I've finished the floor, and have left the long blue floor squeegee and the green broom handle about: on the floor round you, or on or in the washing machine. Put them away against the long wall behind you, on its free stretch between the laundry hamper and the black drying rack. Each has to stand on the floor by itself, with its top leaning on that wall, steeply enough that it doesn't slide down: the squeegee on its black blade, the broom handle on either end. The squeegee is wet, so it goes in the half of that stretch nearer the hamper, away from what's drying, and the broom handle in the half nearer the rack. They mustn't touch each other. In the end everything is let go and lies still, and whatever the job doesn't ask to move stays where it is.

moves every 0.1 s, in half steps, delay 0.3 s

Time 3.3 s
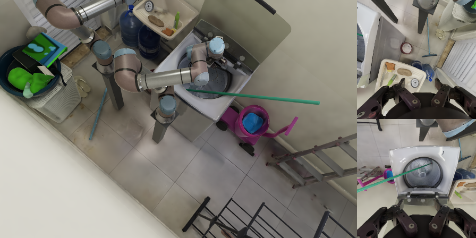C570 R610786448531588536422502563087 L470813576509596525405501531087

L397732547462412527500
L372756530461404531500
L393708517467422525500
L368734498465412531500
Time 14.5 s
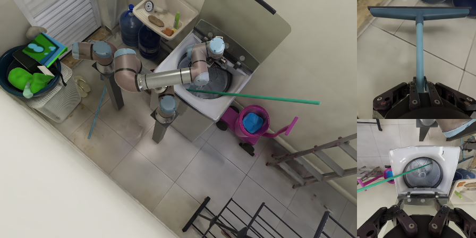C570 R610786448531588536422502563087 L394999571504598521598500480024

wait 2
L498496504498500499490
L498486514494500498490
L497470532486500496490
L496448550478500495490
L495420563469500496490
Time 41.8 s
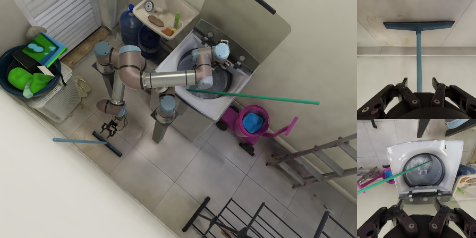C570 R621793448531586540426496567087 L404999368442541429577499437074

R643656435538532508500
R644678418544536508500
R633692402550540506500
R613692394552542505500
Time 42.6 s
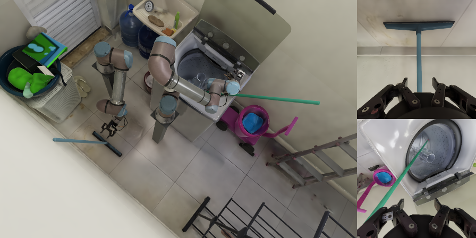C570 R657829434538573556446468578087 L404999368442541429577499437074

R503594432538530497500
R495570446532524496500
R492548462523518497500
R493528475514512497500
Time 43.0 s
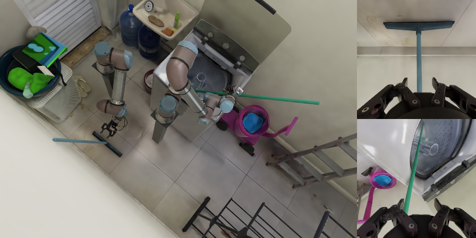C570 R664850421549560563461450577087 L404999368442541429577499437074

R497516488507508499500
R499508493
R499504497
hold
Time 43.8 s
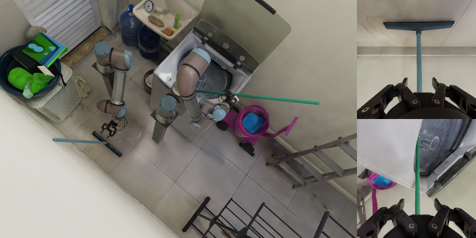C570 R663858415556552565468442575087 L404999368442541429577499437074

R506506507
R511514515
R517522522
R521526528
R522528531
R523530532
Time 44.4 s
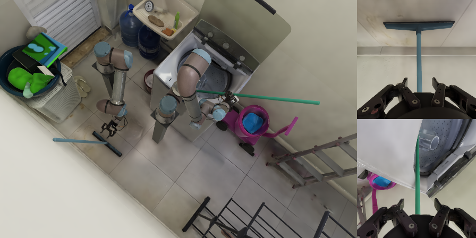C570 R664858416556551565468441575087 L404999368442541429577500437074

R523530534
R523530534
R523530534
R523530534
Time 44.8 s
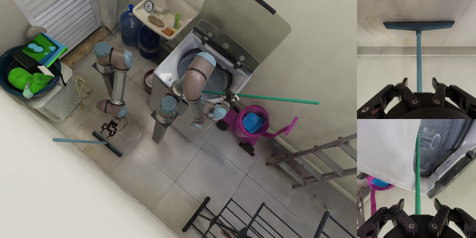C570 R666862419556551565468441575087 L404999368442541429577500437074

R523530532
R523530532
R523530532
R523530534
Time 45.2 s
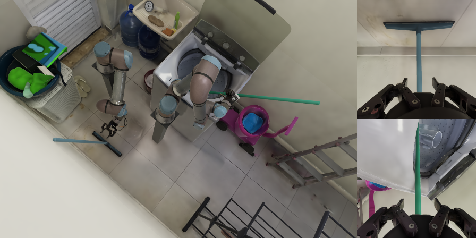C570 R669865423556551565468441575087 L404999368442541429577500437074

R518522525500498500460
R512514518500498500460
R509508510500498500460
R504504506
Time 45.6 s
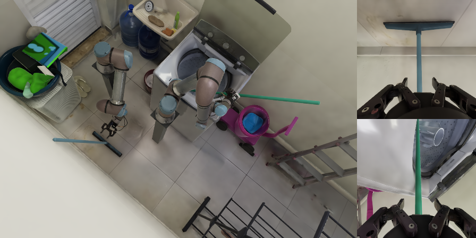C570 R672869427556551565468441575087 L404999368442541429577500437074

R503502503500500500460
R502500501500500500460
R502500501500500500460
R500500500500500500460
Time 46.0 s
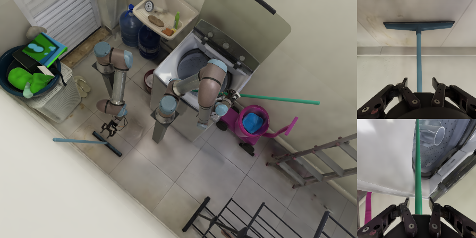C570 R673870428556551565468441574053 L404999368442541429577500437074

R500500500500500500461
R500500500500500500475
R500500500500500500477
R500500500500500500477
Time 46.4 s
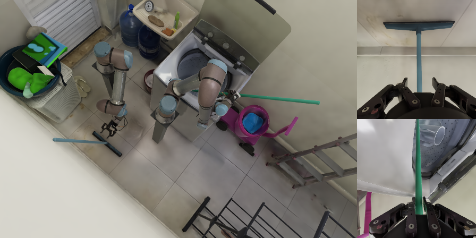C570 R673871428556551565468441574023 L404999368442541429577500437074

R500500500500500500477
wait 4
R502488496
R505478493
R507466490
R508456486
R509452484
R511452485
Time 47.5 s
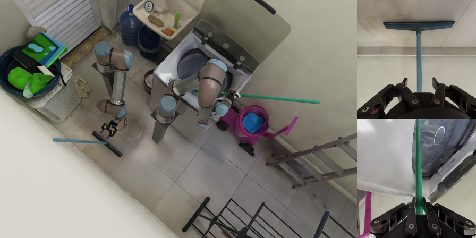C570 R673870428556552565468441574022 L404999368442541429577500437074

R507460488
R510460487
R508458486
R511456485
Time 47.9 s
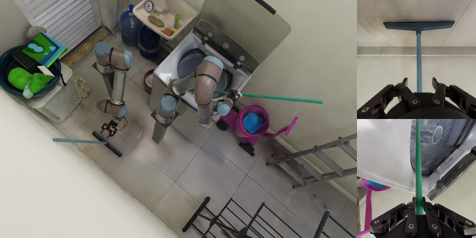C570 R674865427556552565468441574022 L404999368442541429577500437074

R509452484
R511452485
R509450484
R508460486
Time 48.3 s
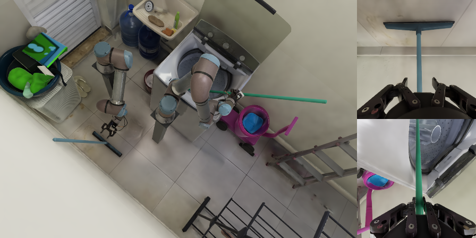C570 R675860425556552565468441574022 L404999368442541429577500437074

R507470490
R505480493
R502488496
R502492496
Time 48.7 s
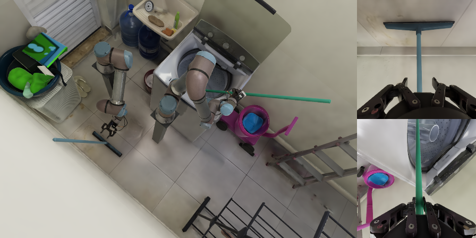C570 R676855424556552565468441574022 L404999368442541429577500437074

R501496498
R501496498
hold
hold
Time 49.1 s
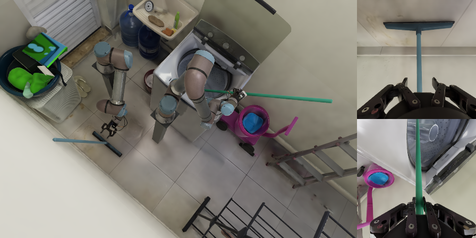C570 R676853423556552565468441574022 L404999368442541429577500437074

hold
hold
hold
R502498501
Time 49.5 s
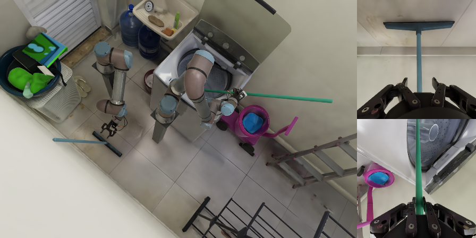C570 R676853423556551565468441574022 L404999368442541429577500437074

R504488500501498498490
R508474501499494497490
R511454500500490496490
R514434502500488496490
R514412502501484494490
R514392504501482494490
R508372506503480493490
R502356510504480491490
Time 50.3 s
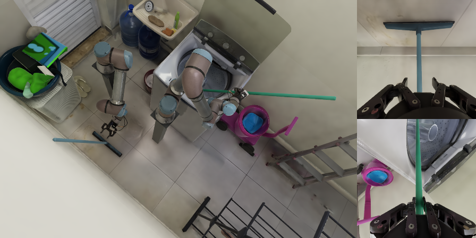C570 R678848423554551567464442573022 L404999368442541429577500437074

R495342513505480489490
R487334516505480489490
R478330521505480489490
R470332524505482489490
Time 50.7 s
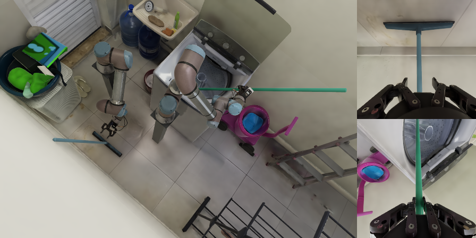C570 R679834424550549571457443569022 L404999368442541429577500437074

R463338526505484489490
R459350526505486489490
R459368524505488489490
R463392521504490491490
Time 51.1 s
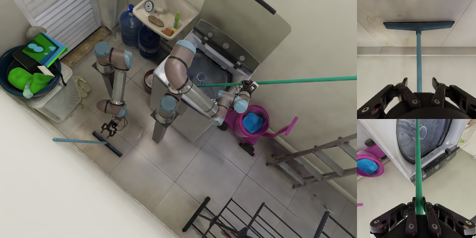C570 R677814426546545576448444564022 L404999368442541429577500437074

R471420516502492494490
R482450512502496496490
R489470506
R494486504
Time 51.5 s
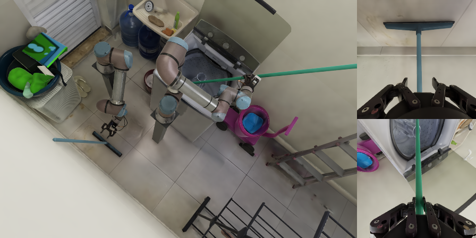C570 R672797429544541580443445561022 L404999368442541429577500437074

R497492501
hold
hold
hold
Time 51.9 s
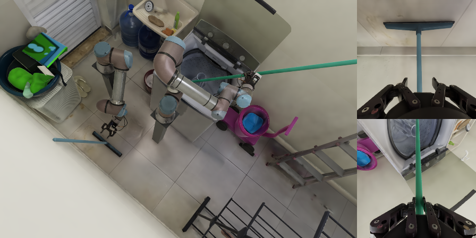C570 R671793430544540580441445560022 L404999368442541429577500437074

hold
R503494493
R515476470497508503490
R531448433494518508490
R544410386489534515490
R552370337484550522490
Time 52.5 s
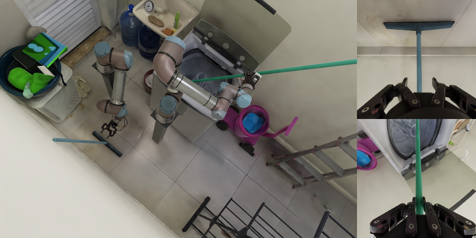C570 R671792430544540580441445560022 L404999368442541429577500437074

R548330295483564525490
R535358330487554521490
R520330304486566522490
R497302283486578522490
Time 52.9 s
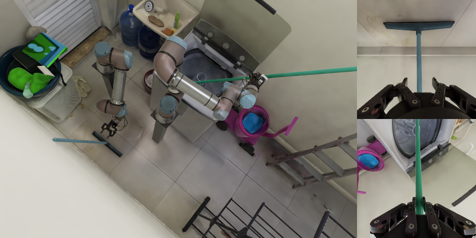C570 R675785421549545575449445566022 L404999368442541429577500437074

R490336324490566519490
R465304302490580519490
R465354357493560512490
R438320334493576512490
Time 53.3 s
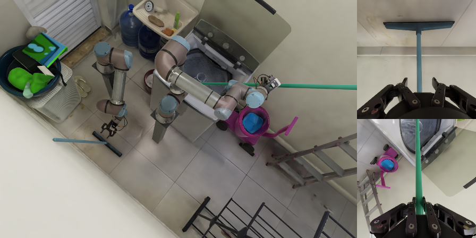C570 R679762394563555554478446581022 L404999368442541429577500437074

R404288322493592510490
R414324355496576509490
R383300352497590507490
R354288362497598503490
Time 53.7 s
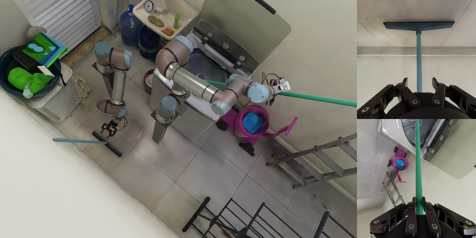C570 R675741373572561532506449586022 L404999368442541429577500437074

R379332396497580501490
R355322406497586497490
R343326424499588493490
R332326439498590488490
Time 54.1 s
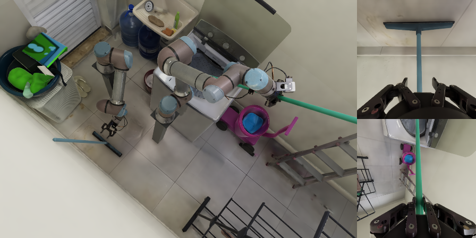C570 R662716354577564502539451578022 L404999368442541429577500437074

R333338457499588487490
R354366475497576486490
R388402487498558488490
R426438495499538493490
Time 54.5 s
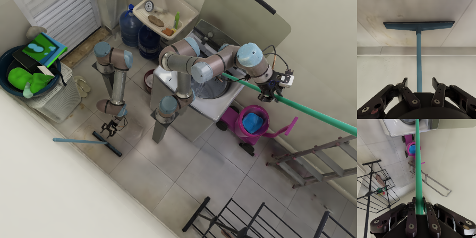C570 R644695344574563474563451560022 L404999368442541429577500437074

R458464497500522496490
R477482499499510497490
R490492498
R494498498
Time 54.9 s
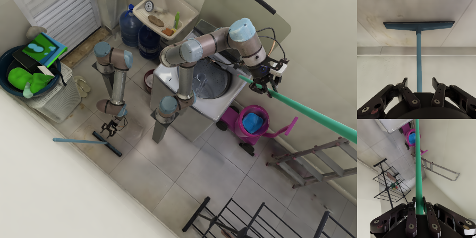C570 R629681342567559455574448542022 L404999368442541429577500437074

hold
hold
hold
hold
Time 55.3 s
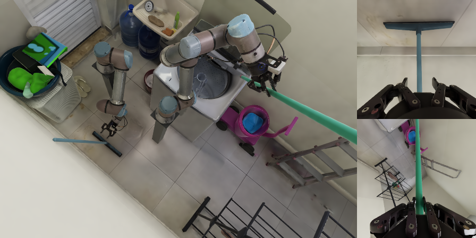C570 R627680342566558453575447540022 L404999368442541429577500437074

hold
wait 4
R502502490500502500490
R504512465499506502490
R509530423498512504490
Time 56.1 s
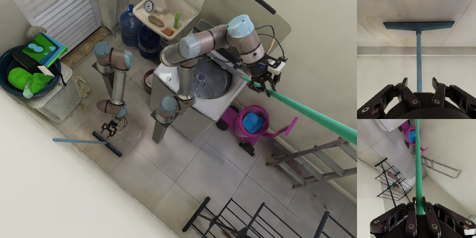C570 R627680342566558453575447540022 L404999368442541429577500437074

R512552375498520506490
R514578325497528507490
R509604284496536509490
R503634253493542510490
R500612302494534508490
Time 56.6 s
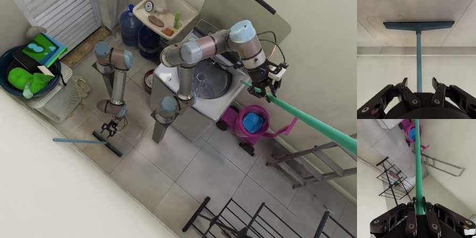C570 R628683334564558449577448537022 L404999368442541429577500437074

R489632291494538508490
R478654286494542508490
R479628330495534507490
R467654318492538508490
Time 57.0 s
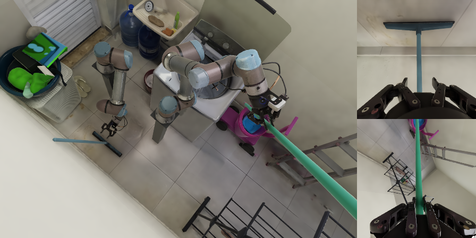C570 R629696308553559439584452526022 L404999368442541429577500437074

R454676317492542508490
R459644356493534506490
R447666354492540508490
R434680363491542507490
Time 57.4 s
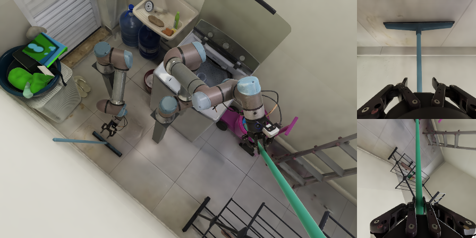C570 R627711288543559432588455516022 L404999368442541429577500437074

R421698369491546507490
R411706382491546507490
R408696404491544507490
R413676428491540505490
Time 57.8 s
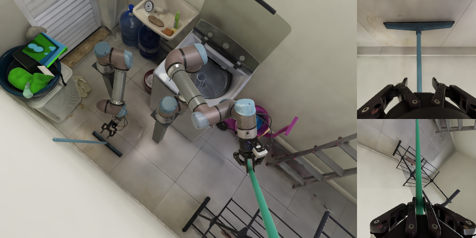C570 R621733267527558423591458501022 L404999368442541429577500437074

R423644450491532505490
R442606469494524504490
R460568481497516503490
R476540490497510501490
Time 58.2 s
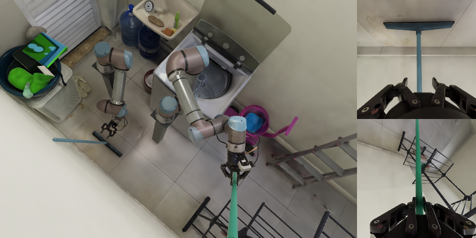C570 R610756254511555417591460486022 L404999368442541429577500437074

R487520495
R493510497
R495506496
R497504497
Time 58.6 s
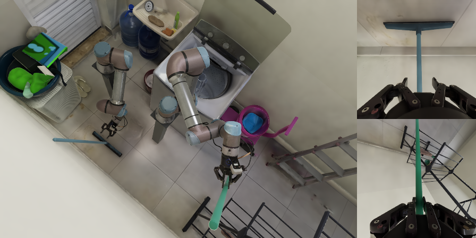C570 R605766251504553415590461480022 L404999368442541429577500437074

hold
hold
hold
hold
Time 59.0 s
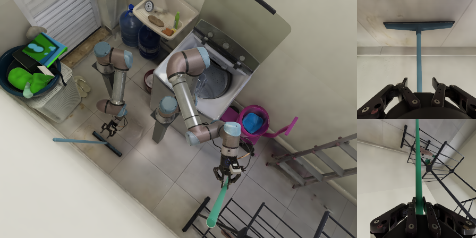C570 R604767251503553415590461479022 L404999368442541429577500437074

hold
R498506495
R494528473501502503490
R483564443501506507490
R469610411502512512490
R451658381502518516490
R429704361503522519490
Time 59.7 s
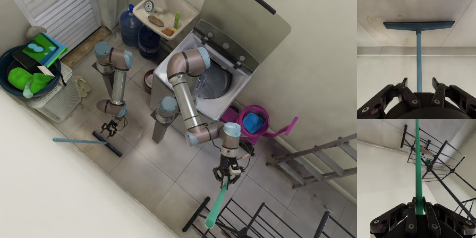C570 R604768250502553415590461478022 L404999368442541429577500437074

R440670390502518516490
R423700389503522519490
R405730396504524521490
R419690420504520517490
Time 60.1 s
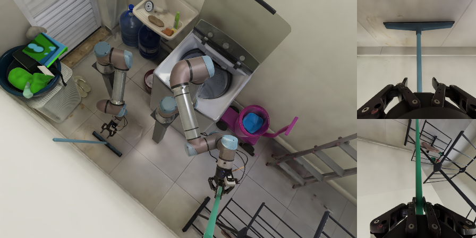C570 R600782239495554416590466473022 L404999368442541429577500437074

R398724428505524519490
R381748443506526522490
R400702460506520518490
R382726476507524520490
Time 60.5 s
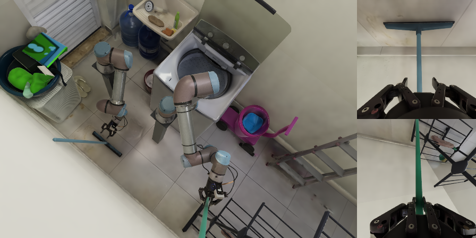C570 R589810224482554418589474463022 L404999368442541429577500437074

R372736495508524521490
R396688504506520518490
R387700521507522518490
R383698539507522518490
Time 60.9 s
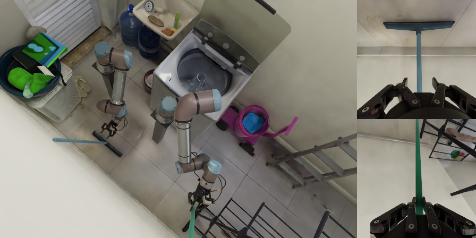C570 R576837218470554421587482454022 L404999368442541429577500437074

R380698553507522518490
R386686562507520518490
R402656562506518516490
R426614551506514511490
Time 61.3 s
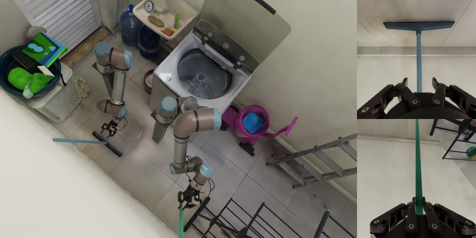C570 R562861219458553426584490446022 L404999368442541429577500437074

R452574536505510509490
R473542523502506505490
R486522512
R493510506
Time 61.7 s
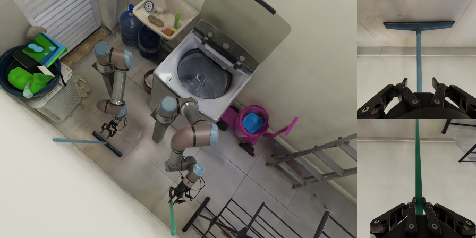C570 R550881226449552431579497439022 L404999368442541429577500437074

R497504503
hold
hold
hold
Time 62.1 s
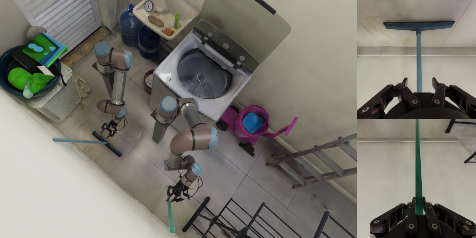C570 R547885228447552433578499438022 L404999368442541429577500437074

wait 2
R496508494503498499490
R492516488
R488524482503498497490
R485528478
R485528478504500495490
R485526478
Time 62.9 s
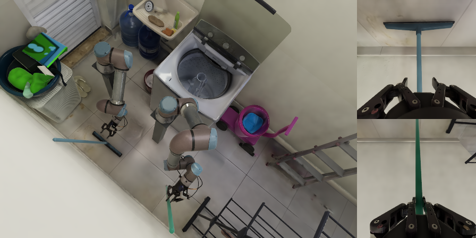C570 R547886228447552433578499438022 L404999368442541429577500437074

R486524481
R488522482
R489520485502500496490
R491518485
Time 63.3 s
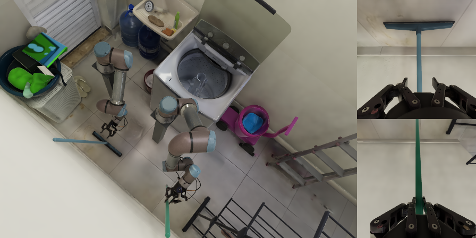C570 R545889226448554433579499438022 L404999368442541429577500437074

R492516488
R492514488
R494514489503500499490
R494512489
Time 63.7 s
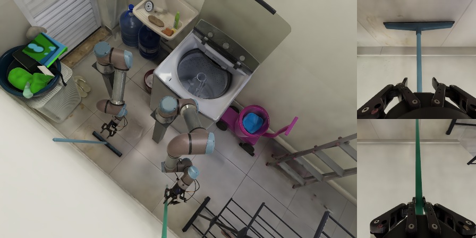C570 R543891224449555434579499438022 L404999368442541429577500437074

R495510491
R497508492
R496508494
R497506492501500498490
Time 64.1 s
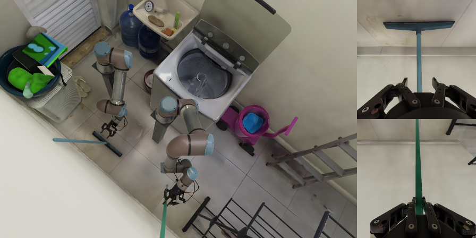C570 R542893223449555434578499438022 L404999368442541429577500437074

R496506494
R497506492
R496506494
R496506494
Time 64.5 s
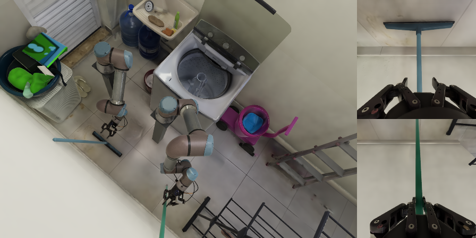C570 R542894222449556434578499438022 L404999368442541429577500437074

R496506494
R497506492
R497506492501500498490
R497504492
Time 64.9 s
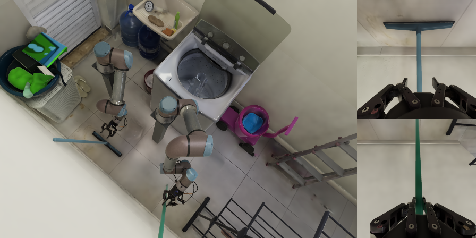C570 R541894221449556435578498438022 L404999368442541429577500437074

R497504492
R496506494
R498504495
R500504496
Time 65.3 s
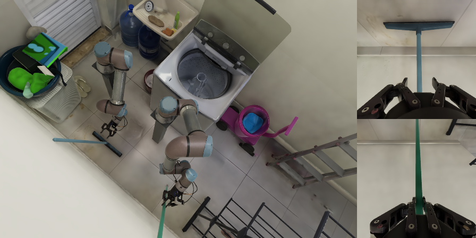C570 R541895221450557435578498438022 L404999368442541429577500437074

hold
hold
hold
R501500498500500500540
